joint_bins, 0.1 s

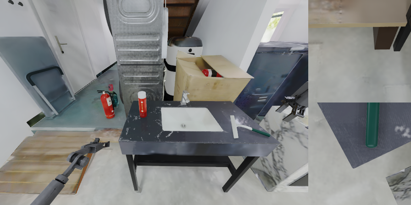R joints -81 16 115 -54 85 114 -80, 524 -728 177, 9 17 -98, 88 -47 0, 81. L joints 74 105 -94 -80 10 43 -18, 617 413 -173, 77 -3 -64, -4 -100 1, 81. Torso joints 51. Base. Camera 55 -1 560, 85 0 -53, 0 -100 0

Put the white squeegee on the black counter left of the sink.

128 128 128 128 128 128 128 255 128 128 128 128 128 128 128 255 128 132 130 128
